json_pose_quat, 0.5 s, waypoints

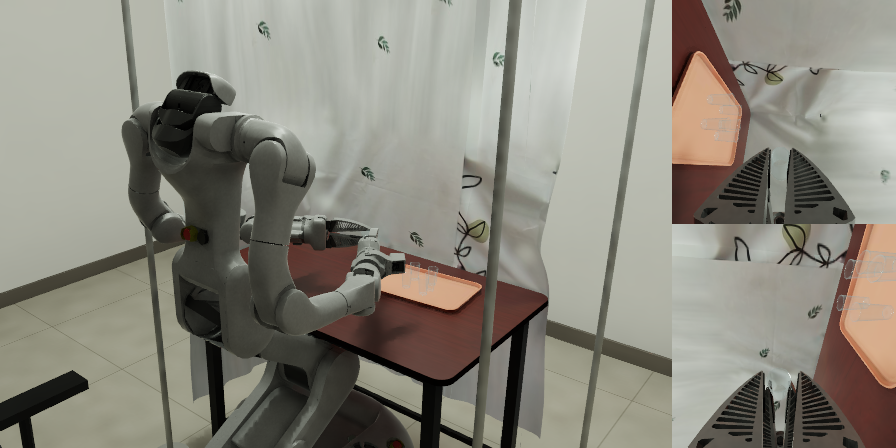R 538 -47 176, 84 54 -1, -1 -1 -100, 43. L 548 -5 178, 54 -84 1, 0 1 100, 25. Camera -930 -1144 890, 72 61 -34, 65 -76 0
{"right": {"position": [0.538, -0.047, 0.176], "rotation": [0.617, -0.625, 0.339, -0.338], "gripper": 0.043}, "left": {"position": [0.548, -0.005, 0.178], "rotation": [0.682, 0.676, 0.200, 0.197], "gripper": 0.025}}

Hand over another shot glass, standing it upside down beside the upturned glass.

{"right": {"position": [0.520, -0.089, 0.160], "rotation": [0.504, -0.736, 0.260, -0.369]}, "left": {"position": [0.539, 0.024, 0.158], "rotation": [0.555, 0.787, 0.070, 0.261], "gripper": 0.024}}
